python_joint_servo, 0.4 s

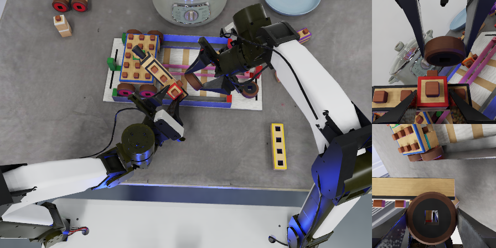R joints 21 106 93 -55 -46 52, 346 -34 176, -6 76 -64, -36 -62 -70, 51. L joints -56 89 33 47 -36 40, 312 22 165, 92 -35 -16, -36 -64 -68, 31. Camera -2 -28 795, 35 2 -94, 3 -100 -1
right.servo_j([0.368, 1.854, 1.630, -0.964, -0.801, 0.902])
right.gripper.move(0.051)
left.servo_j([-0.984, 1.552, 0.581, 0.817, -0.622, 0.698])
left.gripper.move(0.031)

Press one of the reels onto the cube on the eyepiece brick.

right.servo_j([0.386, 1.842, 1.601, -0.929, -0.805, 0.930])
right.gripper.move(0.010)
left.servo_j([-1.009, 1.572, 0.541, 0.908, -0.621, 0.727])
left.gripper.move(0.000)
